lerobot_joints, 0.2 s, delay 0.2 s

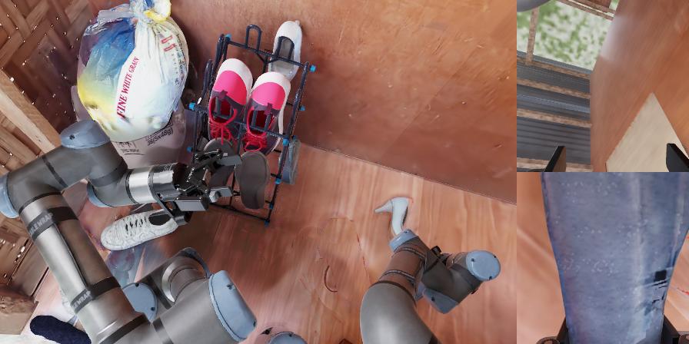R joints -125 -107 -115 -34 89 -173, 394 -652 83, 19 -16 -97, 67 74 1, 71. L joints -36 -68 -110 -218 45 4, 272 38 611, 24 -88 42, 93 8 -36, 87. Camera 3 -14 1227, 42 2 -91, 28 -95 11
{"right_j1.pos": -124.6, "right_j2.pos": -106.8, "right_j3.pos": -115.0, "right_j4.pos": -34.3, "right_j5.pos": 88.6, "right_j6.pos": -173.0, "right_grip.pos": 81, "left_j1.pos": -35.6, "left_j2.pos": -67.9, "left_j3.pos": -110.2, "left_j4.pos": -218.0, "left_j5.pos": 45.3, "left_j6.pos": 3.6, "left_grip.pos": 99}

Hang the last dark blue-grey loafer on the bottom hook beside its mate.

{"right_j1.pos": -121.8, "right_j2.pos": -97.1, "right_j3.pos": -110.8, "right_j4.pos": -48.3, "right_j5.pos": 87.9, "right_j6.pos": -170.4, "right_grip.pos": 34, "left_j1.pos": -35.6, "left_j2.pos": -67.9, "left_j3.pos": -110.2, "left_j4.pos": -218.0, "left_j5.pos": 45.3, "left_j6.pos": 3.6, "left_grip.pos": 100}
